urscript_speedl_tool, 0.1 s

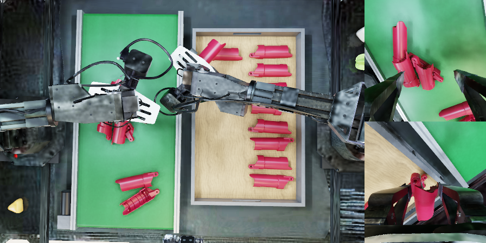R 22 779 173, 0 93 36, -72 -25 64, 40. L -154 713 64, -11 99 13, 93 14 -33, 64. Camera 885, -3 100 3, 100 3 0

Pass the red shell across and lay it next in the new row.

speedl(in_tool([-0.025, -0.014, 0.003, 0.22, -0.02, 0.40]), a=5) # right
rq_move(255) # right
speedl(in_tool([-0.090, 0.088, -0.014, -0.14, 0.09, 0.26]), a=5) # left
rq_move(2) # left
